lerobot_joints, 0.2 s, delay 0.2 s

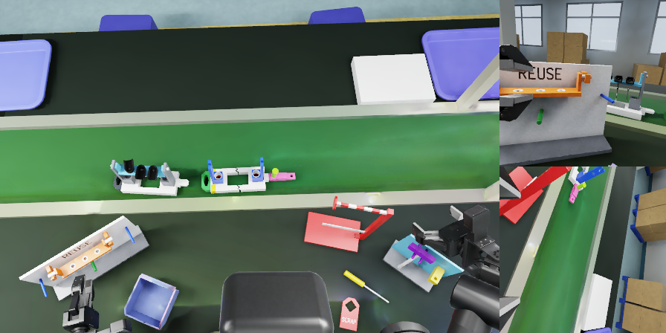R joints 23 -20 -42 -133 1 54 65, 354 -427 252, 75 33 -57, 40 -92 -1, 107. L joints -67 107 -149 -123 -1 20 70, 184 490 165, 95 21 -24, -21 -15 -97, 29. Camera 76 23 1252, 38 2 -92, 1 -100 -2
{"right_j1.pos": 22.7, "right_j2.pos": -19.7, "right_j3.pos": -42.0, "right_j4.pos": -133.4, "right_j5.pos": 0.7, "right_j6.pos": 54.4, "right_j7.pos": 65.4, "right_grip.pos": 100, "left_j1.pos": -66.5, "left_j2.pos": 107.2, "left_j3.pos": -148.9, "left_j4.pos": -123.1, "left_j5.pos": -0.6, "left_j6.pos": 20.3, "left_j7.pos": 69.6, "left_grip.pos": 28}

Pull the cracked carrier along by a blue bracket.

{"right_j1.pos": 22.7, "right_j2.pos": -19.7, "right_j3.pos": -42.0, "right_j4.pos": -133.4, "right_j5.pos": 0.7, "right_j6.pos": 54.4, "right_j7.pos": 65.4, "right_grip.pos": 100, "left_j1.pos": -50.3, "left_j2.pos": 89.1, "left_j3.pos": -131.0, "left_j4.pos": -120.7, "left_j5.pos": 18.4, "left_j6.pos": 4.9, "left_j7.pos": 73.9, "left_grip.pos": 28}
